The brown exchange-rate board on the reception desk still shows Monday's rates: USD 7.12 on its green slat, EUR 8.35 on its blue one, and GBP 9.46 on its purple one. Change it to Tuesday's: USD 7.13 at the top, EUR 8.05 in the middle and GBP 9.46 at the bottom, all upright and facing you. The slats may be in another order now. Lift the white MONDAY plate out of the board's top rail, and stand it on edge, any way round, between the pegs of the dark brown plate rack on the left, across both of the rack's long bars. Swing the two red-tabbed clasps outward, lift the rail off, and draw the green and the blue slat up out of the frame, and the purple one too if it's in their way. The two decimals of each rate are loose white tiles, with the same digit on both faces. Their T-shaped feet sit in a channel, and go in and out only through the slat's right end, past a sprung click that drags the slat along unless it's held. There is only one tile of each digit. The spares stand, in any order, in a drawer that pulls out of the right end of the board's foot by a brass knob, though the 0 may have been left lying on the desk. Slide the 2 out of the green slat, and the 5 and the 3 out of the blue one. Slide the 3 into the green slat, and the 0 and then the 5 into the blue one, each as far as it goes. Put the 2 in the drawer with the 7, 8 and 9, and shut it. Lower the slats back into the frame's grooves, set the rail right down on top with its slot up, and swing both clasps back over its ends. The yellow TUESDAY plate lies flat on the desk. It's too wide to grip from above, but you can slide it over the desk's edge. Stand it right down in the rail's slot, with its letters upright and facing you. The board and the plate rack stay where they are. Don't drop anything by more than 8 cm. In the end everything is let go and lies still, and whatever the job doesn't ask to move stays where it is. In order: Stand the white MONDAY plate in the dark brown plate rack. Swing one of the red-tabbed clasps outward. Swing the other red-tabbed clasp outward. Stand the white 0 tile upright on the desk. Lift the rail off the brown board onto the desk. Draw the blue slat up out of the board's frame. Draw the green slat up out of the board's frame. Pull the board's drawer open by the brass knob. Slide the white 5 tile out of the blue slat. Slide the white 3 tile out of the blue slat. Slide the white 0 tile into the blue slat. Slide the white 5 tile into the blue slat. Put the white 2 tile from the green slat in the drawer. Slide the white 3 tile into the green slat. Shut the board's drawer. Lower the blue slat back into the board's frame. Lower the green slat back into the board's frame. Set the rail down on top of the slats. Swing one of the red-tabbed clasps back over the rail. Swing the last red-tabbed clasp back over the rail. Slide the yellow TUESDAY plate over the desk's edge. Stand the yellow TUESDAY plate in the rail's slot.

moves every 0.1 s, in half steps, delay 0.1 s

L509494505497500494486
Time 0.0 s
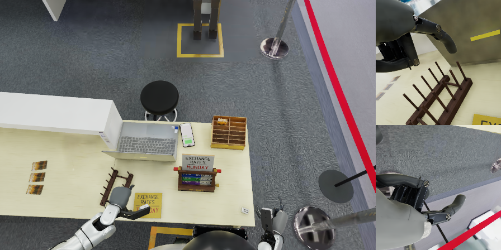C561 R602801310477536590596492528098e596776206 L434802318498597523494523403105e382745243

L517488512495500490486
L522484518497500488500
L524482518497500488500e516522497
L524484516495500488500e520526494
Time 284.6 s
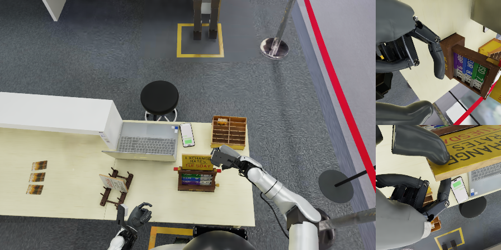C561 R530762354418556494506518598007e613747287 L460791303592470525505445417030e411765217

R500510500
R500510498
R500510498
R500510500
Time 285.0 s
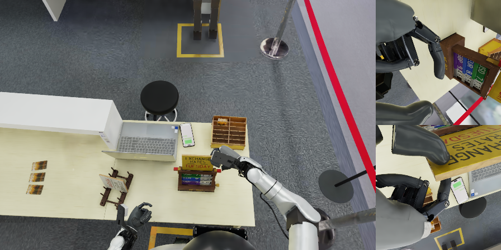C561 R530763354418556494506518598007e613747286 L460791303592470525505445417030e411765217

R500510500
R500510500
R500510500
R500510500
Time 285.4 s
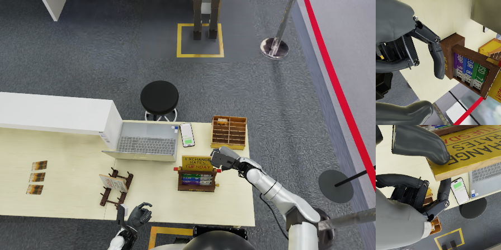C561 R530765354418556494506518598007e613748286 L460791303592470525505445416030e411765217

R500510498
R500512498
R500514500
R500510500
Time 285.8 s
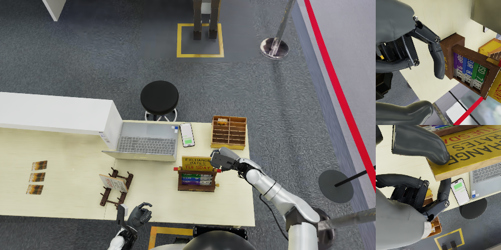C561 R530767354418556494506518598007e613748286 L460791303592470525505445416030e411765217

R500504500
hold
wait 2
R500502500500500500514
R500502500500500500510
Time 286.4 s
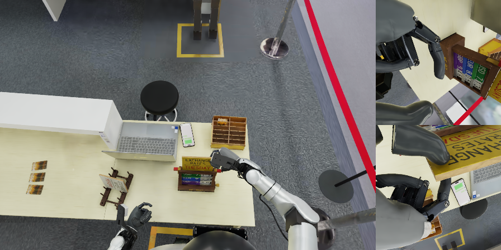C561 R530768354418556494506518598007e613749285 L460791303592470525505445416030e411765217

hold
hold
hold
hold
R500500500500500500515
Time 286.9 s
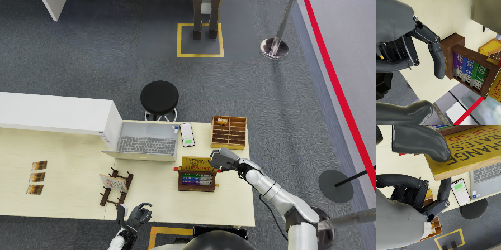C561 R530768354417556495506518598011e613749285 L460791303592470525505445416030e411765217

R500500500500500500515
R500500500500500500508
hold
hold
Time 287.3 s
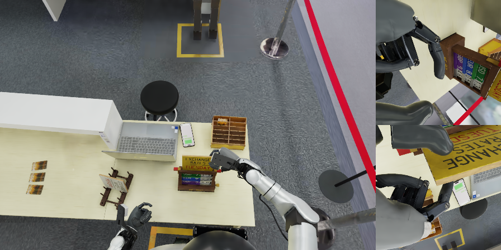C561 R530768354418556495506518598023e613749285 L460791303592470525505445416030e411765217

hold
R500500500500500500516
R500500500500500500516
R500500500500500500508
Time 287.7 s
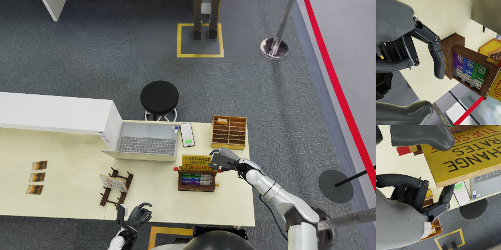C561 R530768354418556495506518598033e613749285 L460791303592470525505445416030e411765217

hold
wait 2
R510492501500500500507
R520486502500500500507
R534478503
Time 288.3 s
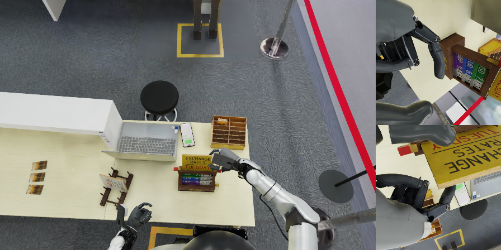C561 R531767354418556494505518598039e614748285 L460791303592470525505445416030e411765217

R539472505
R549472491
R558474479
R565482468
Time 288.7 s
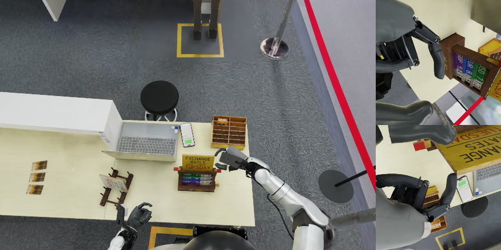C561 R540762352417556494505518598041e620746283 L460791303592470525505445416030e411765217

R563488462
R555490463
R534494477
R528494481
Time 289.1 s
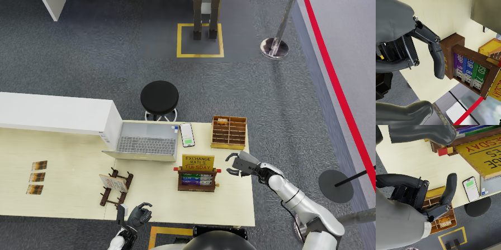C561 R550759346417556494505518598041e630744276 L460791303592470525505445416030e411765217

R528494479
R531494483
R523494486
R517496488
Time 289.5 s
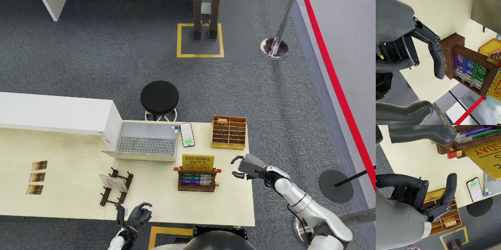C561 R556758342418556495506518598041e636743271 L460791303592470525505445416030e411765217

R515496489
R513496491
R509496493
R509498493
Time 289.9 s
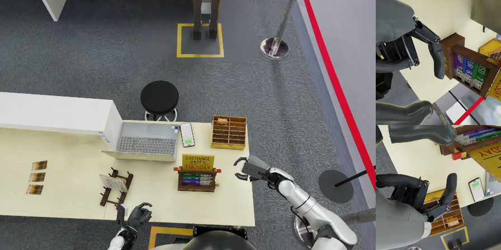C561 R559758340418556495506518598041e638742269 L460791303592470525505445416030e411765217

R509498493
R509498493
R506496495
R504498498
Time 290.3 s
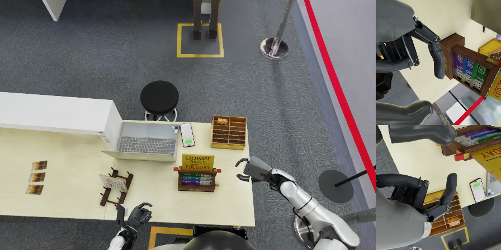C561 R560757339418556495506518598041e639741268 L460791303592470525505445416030e411765217

hold
hold
hold
hold
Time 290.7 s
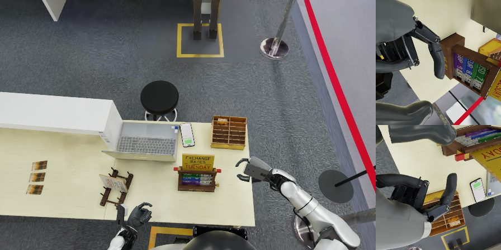C561 R560757339418556495506518598041e639741267 L460791303592470525505445416030e411765217

hold
hold
hold
hold
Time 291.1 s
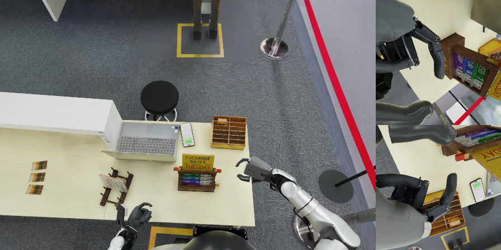C561 R560757338418556495506518598041e639741267 L460791303592470525505445416030e411765217

hold
hold
hold
hold
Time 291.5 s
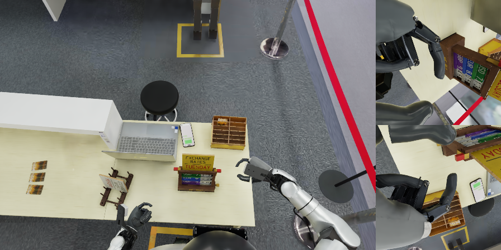C561 R560757338418556495506518598041e639741267 L460791303592470525505445416030e411765217

done
